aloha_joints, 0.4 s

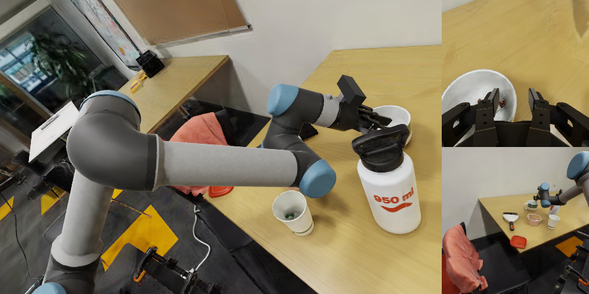R joints -219 -34 80 -179 -105 15, 716 -482 118, 35 -61 -71, -86 -50 0, 40. Camera 199 -628 655, 45 69 -56, 47 -72 -51
[-3.816, -0.594, 1.398, -3.121, -1.833, 0.265, 0.47]

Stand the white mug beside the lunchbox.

[-3.816, -0.540, 1.385, -3.164, -1.832, 0.265, 0.47]
